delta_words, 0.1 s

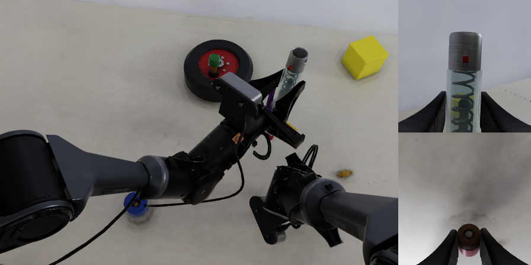R 220 692 238, 46 87 18, -33 -2 94, 21. L 145 524 383, 72 -10 69, 69 -6 -72, 30. Camera 722, 0 87 49, 100 0 0

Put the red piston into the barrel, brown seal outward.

R right 35 up 50 near 15 tipaway 3 cw 9 close 21 L right 4 down 4 near 1 tipnear 3 cw 3 tipright 2 close 30
